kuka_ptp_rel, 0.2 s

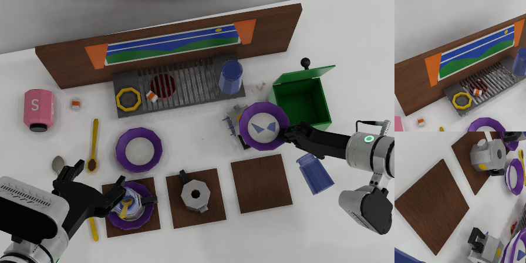R joints 27 73 30 85 -51 9 -163, 388 -140 108, 46 58 -67, 39 54 74, 3. L joints 10 -103 -84 -128 137 -65 14, 349 176 188, 63 -39 -67, -52 -86 0, 62. Camera 174 51 929, 29 -5 -96, -16 -99 0

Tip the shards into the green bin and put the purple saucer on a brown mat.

R: PTP_REL {A1 -5.36, A2 2.50, A3 12.35, A4 -10.32, A5 1.50, A6 18.52, A7 -13.01}
R: GRIP(0.0)
